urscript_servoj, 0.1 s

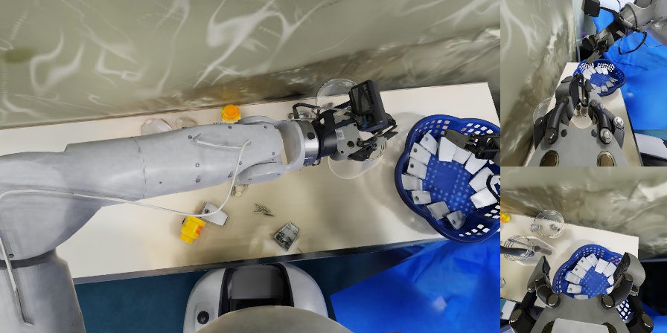R joints -94 -34 127 -117 -20 -9 67, 444 -425 229, 79 21 -58, 27 -96 1, 121. L joints 152 81 -146 -92 -15 -6 24, 411 -226 282, 17 -98 -13, -99 -17 -1, 5. Camera 233 27 797, 22 -1 -97, -2 -100 0
servoj([-1.6424, -0.5880, 2.2093, -2.0448, -0.3509, -0.1505, 1.1695]) # right
rq_move(0) # right
servoj([2.6526, 1.4189, -2.5552, -1.6101, -0.2609, -0.1032, 0.4210]) # left
rq_move(245) # left

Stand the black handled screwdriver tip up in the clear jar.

servoj([2.7230, 1.4362, -2.5375, -1.5870, -0.2098, -0.0821, 0.4500]) # left
rq_move(255) # left
